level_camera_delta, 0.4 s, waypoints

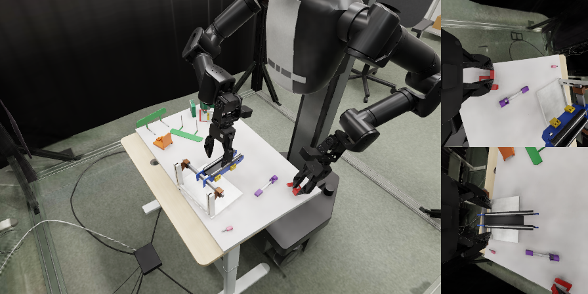R -18 812 749, -17 97 -18, 69 -1 -72, 69. L 307 928 700, -45 88 -16, -36 -2 93, 25. Camera 964, 0 70 72, 100 0 0

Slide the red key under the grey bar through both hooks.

R500500500501499500501 L499482497499500500475
